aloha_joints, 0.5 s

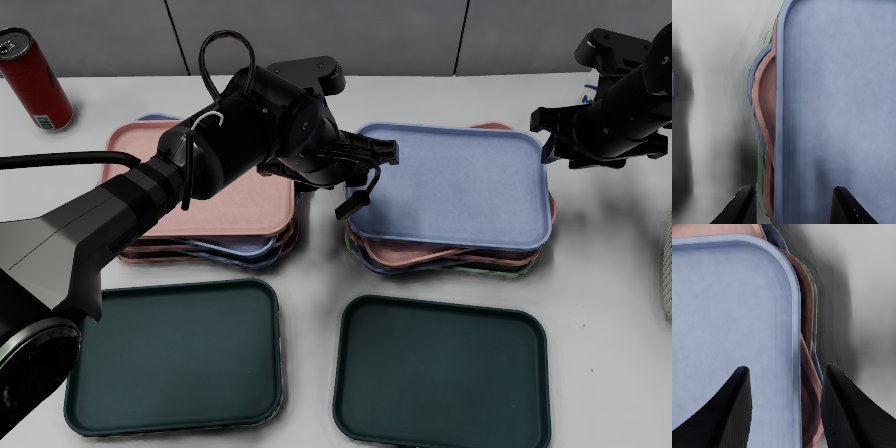R joints -1 113 -90 15 56 -1, 447 -264 126, 29 21 -94, -9 -97 -24, 29. L joints -32 123 -101 -1 50 -35, 422 -16 126, 31 -25 -91, -8 -97 24, 28. Camera 16 -11 724, 50 1 -87, -1 -100 -1
[-0.554, 2.138, -1.771, -0.013, 0.879, -0.603, 0.28, -0.026, 1.967, -1.569, 0.265, 0.977, -0.013, 0.29]

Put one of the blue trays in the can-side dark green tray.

[-0.560, 2.146, -1.753, -0.019, 0.850, -0.606, 0.28, -0.023, 1.978, -1.553, 0.273, 0.952, -0.030, 0.28]
